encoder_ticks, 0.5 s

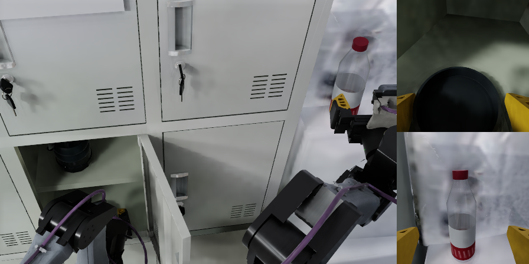R joints -57 90 50 49 -46 2, 335 -528 518, 98 -19 11, -20 -98 9, 92. L joints -36 173 72 75 -42 -21, 447 47 26, 93 16 -33, 19 -98 5, 93. Camera -230 -77 1112, 66 -13 -74, -16 -99 3
1399,3067,2616,2604,1527,2066,92,1643,4016,2868,2896,1569,1804,93

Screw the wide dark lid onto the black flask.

1399,3067,2616,2604,1527,2066,93,1660,4014,2879,2863,1602,1829,93
